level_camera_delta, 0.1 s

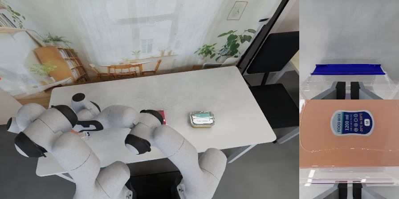R -472 1090 537, -22 97 -8, -40 -1 92, 6. L -626 1083 472, 45 87 21, -40 -1 91, 6. Camera 1182, -2 83 55, 100 2 0

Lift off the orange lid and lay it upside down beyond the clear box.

R475499489498501501501 L488504496500502496501
